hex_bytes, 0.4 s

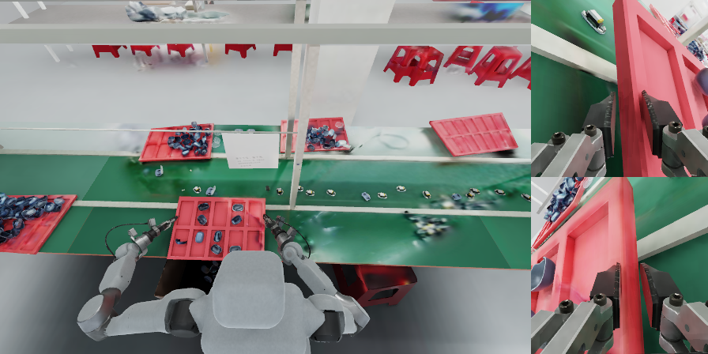R -20 1158 625, -46 33 82, 71 69 12, 19. L -533 1162 617, 55 28 78, 67 -71 -22, 20. Camera 1231, -1 79 62, 100 1 0

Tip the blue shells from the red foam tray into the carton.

87B7007328B190873EFFF87A8CF7597418F78B1FFF
